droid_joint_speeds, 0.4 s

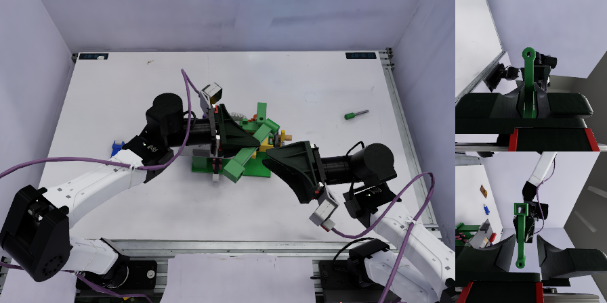R joints 22 50 24 43 -75 -77, 174 -69 317, -13 99 7, -2 -8 100, 45. L joints -37 78 52 19 45 -81, 224 -37 306, 13 -99 -9, -4 -10 99, 16. Camera -155 3 955, 48 2 -88, 0 -100 -2

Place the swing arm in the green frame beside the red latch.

[0.03, 0.01, 0.02, -0.04, 0.03, -0.07, 0.46, 0.00, 0.00, 0.00, -0.01, 0.00, 0.01, 1.00]
